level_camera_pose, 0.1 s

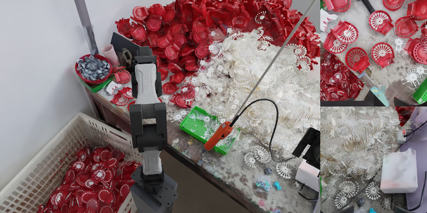R 497 643 297, 44 69 58, 80 0 -60, 74. L -55 688 601, -4 91 42, 100 1 8, 73. Camera 1302, 0 78 63, 100 0 0
R624661324544569558580500440074 L486672400496591542600501508073

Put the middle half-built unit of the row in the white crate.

L487674400496592539600500509073
